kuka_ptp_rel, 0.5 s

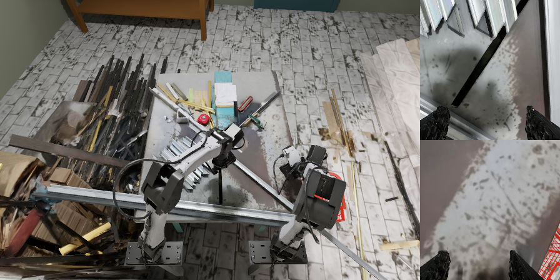R joints -26 96 45 -13 -27 -51, 343 -317 82, 54 22 -81, 48 -88 8, 47. L joints -41 114 95 -64 -4 -74, 314 -25 150, 13 -1 -99, 53 -84 8, 60. Camera -145 0 1046, 55 2 -83, 0 -100 -2

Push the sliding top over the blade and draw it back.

R: PTP_REL {A1 5.09, A2 8.91, A3 2.05, A4 17.33, A5 -0.85, A6 11.94}
R: GRIP(45.8)
L: PTP_REL {A1 3.68, A2 -8.11, A3 -6.93, A4 0.17, A5 -1.17, A6 7.85}
L: GRIP(60.3)
